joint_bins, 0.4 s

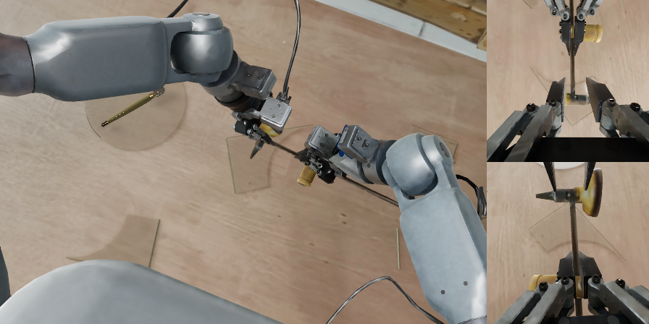R joints -41 66 -16 73 -10 -17 -54, 417 7 118, 5 59 -81, 100 -7 0, 7. L joints 8 -48 60 -83 -20 21 44, 419 64 174, -3 -46 -89, -100 7 0, 25. Camera 111 4 1199, 23 9 -97, 37 -93 0

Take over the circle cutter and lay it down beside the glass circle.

128 128 128 128 128 128 128 0 129 125 129 132 128 127 126 63
